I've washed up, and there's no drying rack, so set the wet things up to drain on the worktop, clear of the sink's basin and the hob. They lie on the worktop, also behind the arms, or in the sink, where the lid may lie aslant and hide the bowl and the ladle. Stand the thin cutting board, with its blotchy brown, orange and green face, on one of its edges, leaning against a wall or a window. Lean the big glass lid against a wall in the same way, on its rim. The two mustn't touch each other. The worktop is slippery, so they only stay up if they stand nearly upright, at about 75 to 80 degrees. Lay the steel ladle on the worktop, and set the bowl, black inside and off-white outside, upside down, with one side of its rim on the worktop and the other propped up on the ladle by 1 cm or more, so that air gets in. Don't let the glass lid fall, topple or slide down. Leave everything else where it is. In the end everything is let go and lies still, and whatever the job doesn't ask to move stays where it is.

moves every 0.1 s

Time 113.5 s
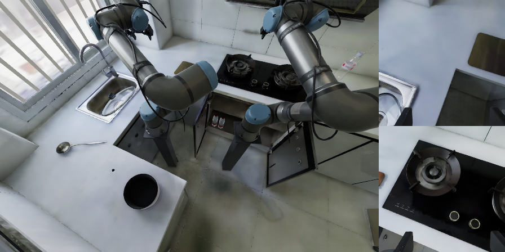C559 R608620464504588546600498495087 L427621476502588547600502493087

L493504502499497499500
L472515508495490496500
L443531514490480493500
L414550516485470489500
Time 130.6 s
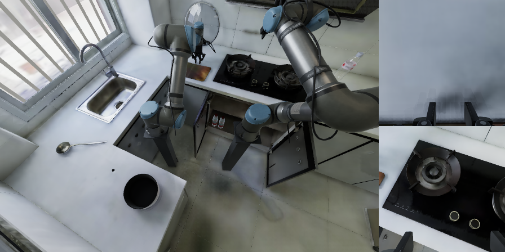C559 R608620464504588546600498495087 L511721554500600500592500460036

hold
hold
L499502500
L499503500
L500503500
L500502500
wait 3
L498501497
L497501494
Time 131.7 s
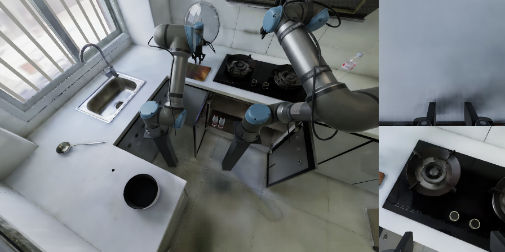C559 R608620464504588546600498495087 L511722554500600500592500460036

L496500491
L495498491
L494498488
L493498487
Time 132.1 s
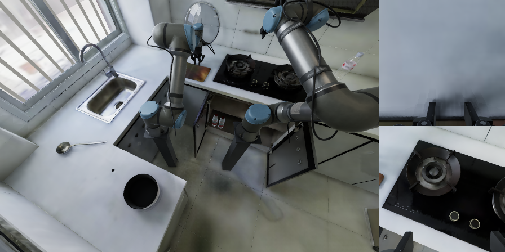C559 R608620464504588546600498495087 L509722550500600499592500460036

L495499490
L495499490
L494498488
L494498489
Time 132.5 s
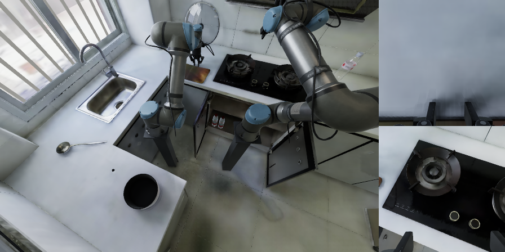C559 R608620464504588546600498495087 L507722546500600499592500460036

L494499490
L494498490
L494499489
L495499490
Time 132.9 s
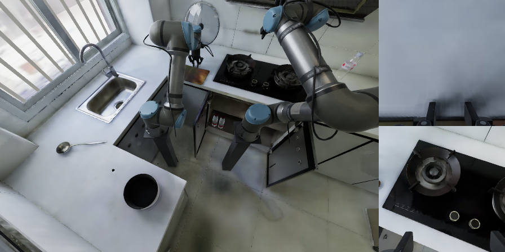C559 R608620464504588546600498495087 L506722543500600499592500460036

L495498491
L494498489
L495498490
L495499491
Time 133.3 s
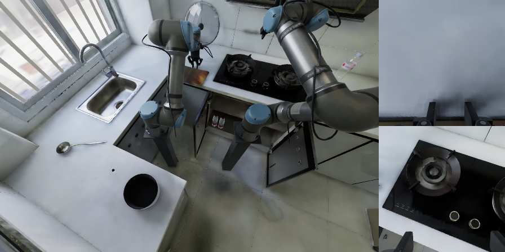C559 R608620464504588546600498495087 L504722539500600499592500460036

L496499492
L496498493
L497498495
L497498496
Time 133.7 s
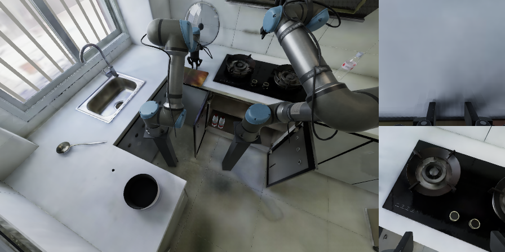C559 R608620464504588546600498495087 L503722537500600499592500460036

L497497497
L496496495
L497496496
L497496496
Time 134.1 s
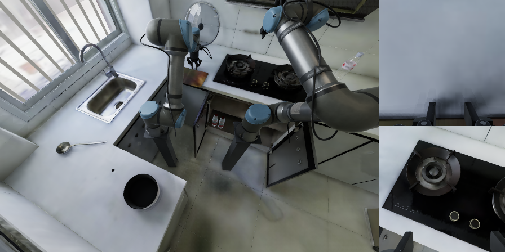C559 R608620464504588546600498495087 L502721535500600499592500460036

L498497498
L499492500
L500486502
L500486502
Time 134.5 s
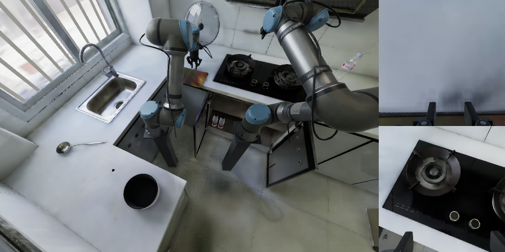C559 R608620464504588546600498495087 L502719535500600499592500460036

L499492501
L499497501
L499497501
L499497501
L499498501
L499498501
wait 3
L496497497500501498500
L487493489498502493500
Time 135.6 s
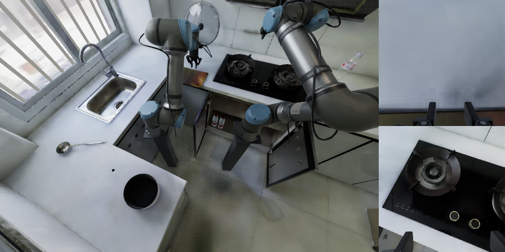C559 R608620464504588546600498495087 L501717534501600499591498459036

L475487478495504485500
L466479469495505478500
L464473462497506473500
L467468459501505471500
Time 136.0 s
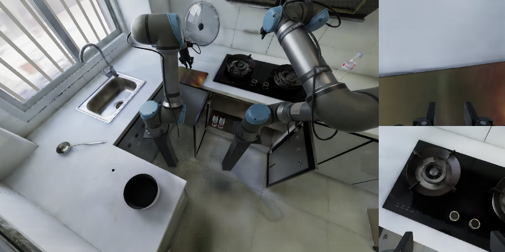C559 R608620464504588546600498495087 L489709523529596494584472454036

L472466461504504471500
L478467467507502473500
L485472476508501479500
L491481485506500486500
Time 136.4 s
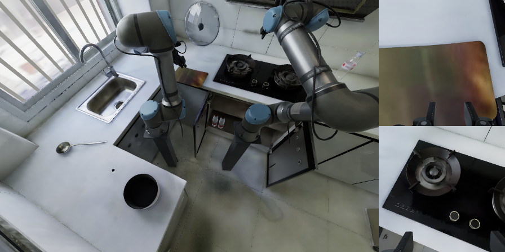C559 R608620464504588546600498495087 L482698512556583500571451449036

L497492493503500494500
L499499498
hold
hold
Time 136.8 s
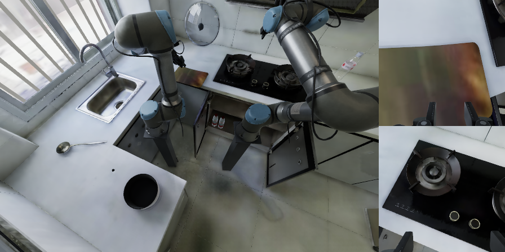C559 R608620464504588546600498495087 L481697511559581501569450448036

hold
L498505495498500498500
L492516481494498492500
L485529463490494483500
L482535447487489473500
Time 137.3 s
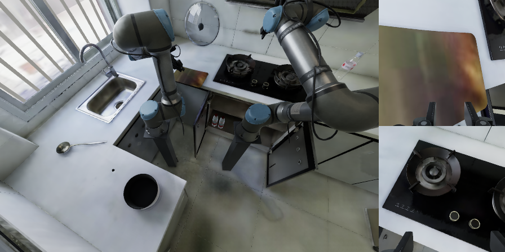C559 R608620464504588546600498495087 L478703503570572498564437455036

L484531441487483465500
L488520444489475460500
L491507455493466459500
L490495469496459460500
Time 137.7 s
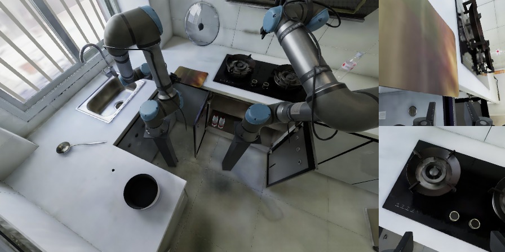C559 R608620464504588546600498495087 L473709484593531520535408482036

L487487483498455465500
L483484494499455471500
L481485501498459478500
L482489503498467484500
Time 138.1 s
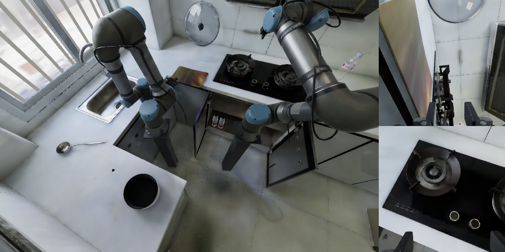C559 R608620464504588546600498495087 L467704481575501567506400495036

L488494503498479491500
L495498501499491496500
hold
hold
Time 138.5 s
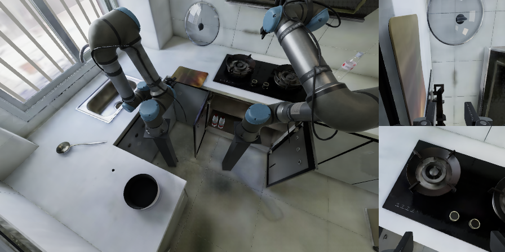C559 R608620464504588546600498495087 L465703481565498576501400496036

hold
hold
L501503503500499500500
L505512508500497500500
L511525515499494499500
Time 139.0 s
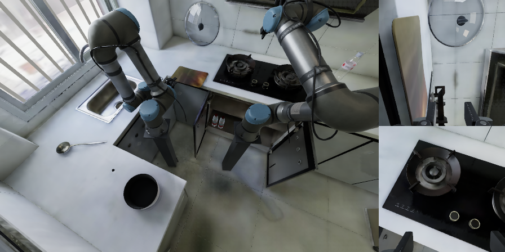C559 R608620464504588546600498495087 L466704483564498577501400496036

L517535517498492499500
L520539514497492499500
L519535509498493500500
L514525504498495499500
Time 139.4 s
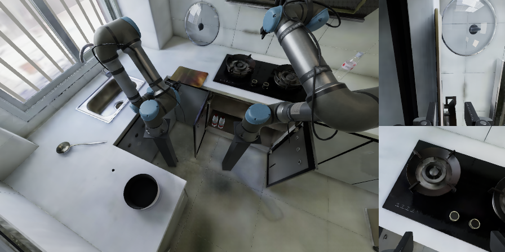C559 R608620464504588546600498495087 L472717488557500582500400499036

L508511501
L503503499
L501500499
hold
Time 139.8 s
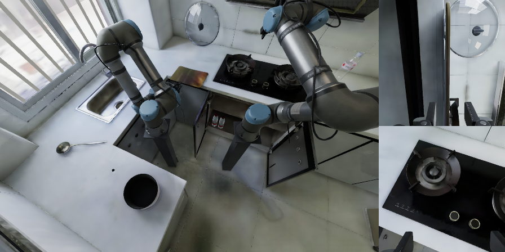C559 R608620464504588546600498495087 L474720488555500584500400500036

hold
hold
L502501506
L509502519
L517502532
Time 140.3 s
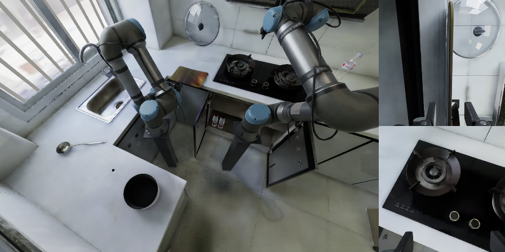C559 R608620464504588546600498495087 L476721492555500584499400501036

L518499530
L510498517
L503498505
hold
